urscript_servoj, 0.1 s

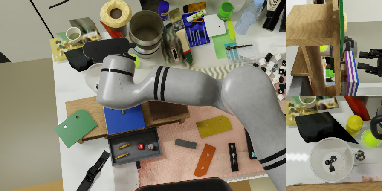R joints 106 105 -148 -50 -90 -73 -111, 370 69 160, 20 4 -98, 5 -100 -3, 39. L joints 158 110 62 62 69 -117 115, 211 129 119, 77 -64 -3, 1 -4 100, 14. Camera 126 36 989, 27 -4 -96, -14 -99 0
servoj([1.8541, 1.8358, -2.5784, -0.8737, -1.5783, -1.2767, -1.9287]) # right
rq_move(99) # right
servoj([2.7558, 1.9128, 1.0784, 1.0867, 1.2092, -2.0443, 2.0043]) # left
rq_move(198) # left

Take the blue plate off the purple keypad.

rq_move(95) # right
servoj([2.6522, 1.9101, 1.0373, 1.1463, 1.1995, -1.9948, 2.0020]) # left
rq_move(194) # left
